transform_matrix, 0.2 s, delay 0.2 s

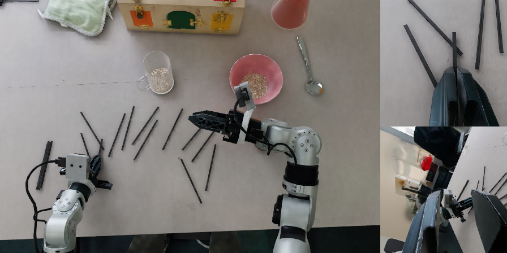R 334 3 201, 22 97 -9, 35 -16 -92, 28. L 269 248 10, 77 -12 -62, -9 -99 7, 3. Camera 158 2 860, 23 2 -97, 4 -100 -1
right matrix: 0.910 0.351 0.222 0.334 -0.173 -0.164 0.971 0.003 0.377 -0.922 -0.089 0.201; gripper: 0.028
left matrix: 0.626 -0.094 0.774 0.269 -0.002 -0.993 -0.120 0.248 0.780 0.074 -0.621 0.010; gripper: 0.003

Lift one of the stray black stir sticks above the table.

right matrix: 0.910 0.350 0.222 0.335 -0.173 -0.164 0.971 0.003 0.377 -0.922 -0.089 0.202
left matrix: 0.637 -0.117 0.762 0.265 0.003 -0.988 -0.154 0.245 0.771 0.100 -0.629 0.012; gripper: 0.000
